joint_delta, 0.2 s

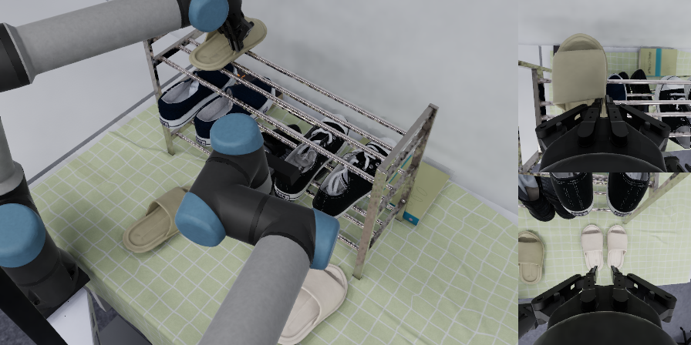R joints -164 -111 125 -107 -99 16, 303 -109 261, 10 -13 -99, 0 -99 13, 28. L joints -197 -79 82 -103 -91 -18, 625 235 368, 17 -8 -98, 0 -100 8, 8. Camera -90 -412 1065, 49 40 -78, 63 -78 0

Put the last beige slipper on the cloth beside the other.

R500500500500500500501 L498496468537501498492
